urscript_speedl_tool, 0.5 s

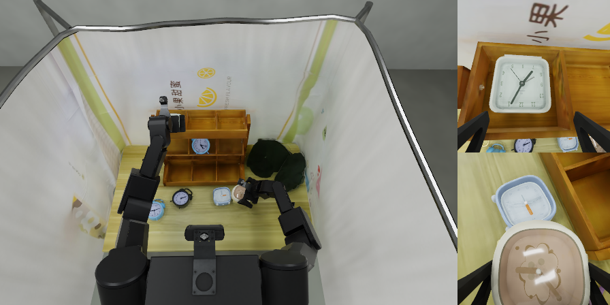R 100 1277 536, -58 79 18, 31 1 95, 92. L -215 930 700, 6 78 62, 100 -9 2, 91. Camera 1355, 2 85 52, 100 -3 0

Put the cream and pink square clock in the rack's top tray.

speedl(in_tool([0.220, 0.027, -0.148, -0.69, 0.47, -0.03]), a=5) # right
rq_move(125) # right
speedl(in_tool([-0.183, -0.105, 0.014, 0.05, 0.64, 0.09]), a=5) # left
rq_move(0) # left
